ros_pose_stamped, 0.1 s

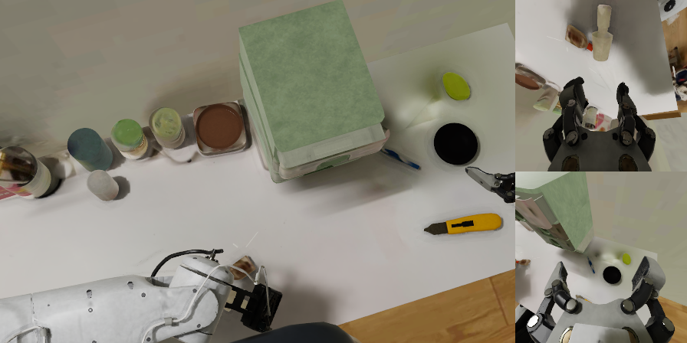R 355 -452 235, 88 36 -30, 37 -93 -1, 120. L 282 56 115, 12 2 -99, -77 63 -8, 55. Camera 195 -18 1213, 22 -7 -97, -29 -96 0
right_pose: {position: {x: 0.3554, y: -0.4522, z: 0.2350}, orientation: {x: -0.791, y: -0.150, z: -0.581, w: 0.117}}
right_gripper: {position: 0.1202}
left_pose: {position: {x: 0.2824, y: 0.0562, z: 0.1149}, orientation: {x: -0.432, y: 0.900, z: -0.017, w: 0.061}}
left_gripper: {position: 0.0550}

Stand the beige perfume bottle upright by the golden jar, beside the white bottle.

left_pose: {position: {x: 0.2648, y: 0.0284, z: 0.1124}, orientation: {x: -0.388, y: 0.920, z: 0.018, w: 0.050}}
left_gripper: {position: 0.0561}
